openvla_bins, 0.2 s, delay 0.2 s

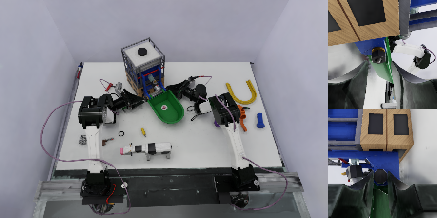R 32 -123 1152, -82 -50 27, -2 51 86, 22. L -125 -51 1102, 85 -44 28, 11 -37 -92, 40. Camera 981, 2 -52 -86

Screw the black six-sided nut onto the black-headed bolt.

128 128 128 128 128 128 0 130 127 129 127 128 128 110
